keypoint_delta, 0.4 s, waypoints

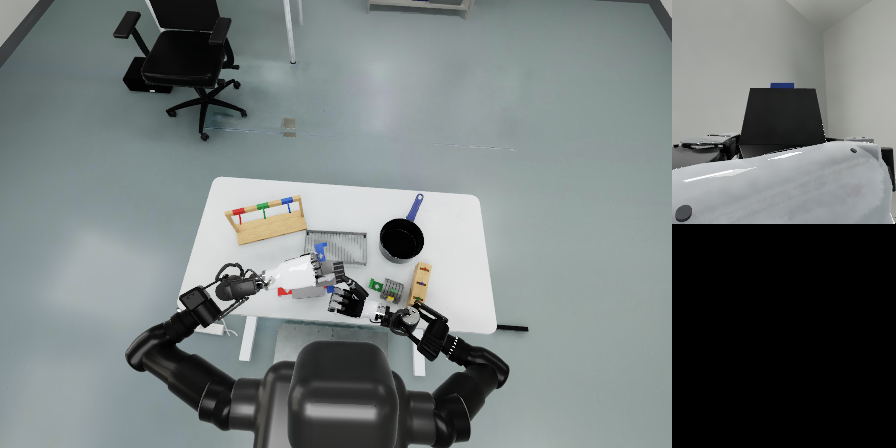R 9 905 254, -43 -57 70, -74 67 9, 59, tips -52 97 196, -54 188 184, -63 128 153, -84 130 144, -104 131 134. L -16 873 261, 68 73 6, 73 -68 -8, 69, tips 39 107 194, 39 197 189, 56 130 159, 76 134 150, 96 137 141. Camera 1147, 2 90 43, 100 -2 0

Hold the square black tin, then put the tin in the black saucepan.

R500500500467529504533469496i500500500 L499500500517485498486515503t500500500i500500500
